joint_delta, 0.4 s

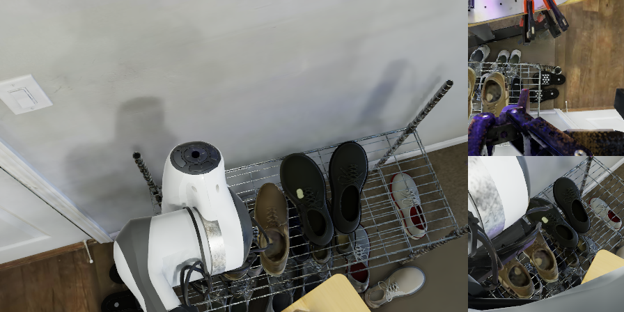R joints -4 -34 -10 -151 8 104 1, 301 -22 307, -17 26 -95, 26 94 21, 88. Camera 132 -27 1256, 30 -19 -93, -54 -84 0

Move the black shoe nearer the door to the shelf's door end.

R415566437474380674430500
